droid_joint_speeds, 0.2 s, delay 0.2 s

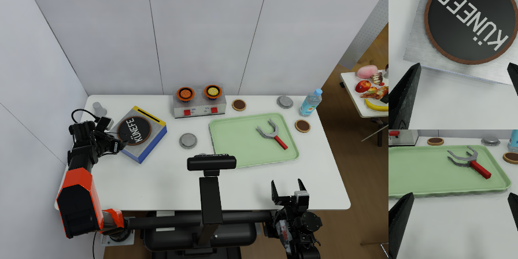R joints 0 1 -2 2 1 0, 119 -323 115, 100 2 -6, 2 -100 1, 94. L joints 15 77 -52 20 -27 24, 293 334 150, 68 -25 -69, -33 -94 1, 89. Camera -169 40 955, 53 -2 -85, -1 -100 1

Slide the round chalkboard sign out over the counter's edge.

[0.00, 0.00, 0.00, 0.00, 0.00, 0.00, 0.00, -0.05, 0.75, -1.30, 1.09, -0.06, 0.40, 0.06]
